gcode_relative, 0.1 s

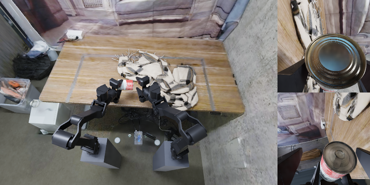R 376 3 176, 76 62 -20, -24 -3 -97, 86. L 372 106 158, 86 -46 -23, 20 -13 97, 62. Camera -130 -31 942, 50 2 -87, 5 -100 0

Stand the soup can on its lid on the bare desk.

T1 G91 G1 X-1.3 Y-1.1 Z-0.1 A0.0 B0.0 C0.0 S86.0
T2 G91 G1 X-1.9 Y3.5 Z-4.3 A3.8 B-0.5 C-1.3 S21.8
